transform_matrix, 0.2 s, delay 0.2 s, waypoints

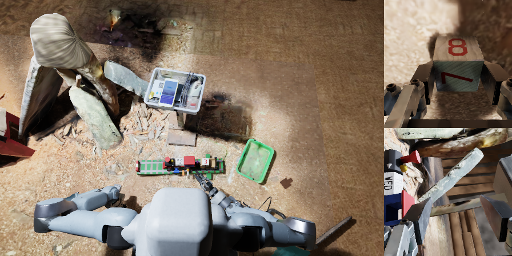R 289 -46 287, 71 71 0, 12 -12 98, 57. L 78 427 25, -28 0 -96, -7 -100 2, 45. Camera 25 -30 1568, 40 1 -92, 3 -100 0
right matrix: -0.697 0.125 0.706 0.289 0.695 -0.124 0.708 -0.046 0.176 0.984 0.000 0.287; gripper: 0.057
left matrix: 0.958 -0.073 -0.276 0.078 -0.077 -0.997 -0.002 0.427 -0.275 0.023 -0.961 0.025; gripper: 0.045

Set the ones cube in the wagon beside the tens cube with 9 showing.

right matrix: -0.820 0.056 0.569 0.299 0.565 -0.079 0.822 -0.051 0.091 0.995 0.033 0.286; gripper: 0.063
left matrix: 0.956 -0.074 -0.284 0.080 -0.074 -0.997 0.009 0.422 -0.284 0.012 -0.959 0.054; gripper: 0.000
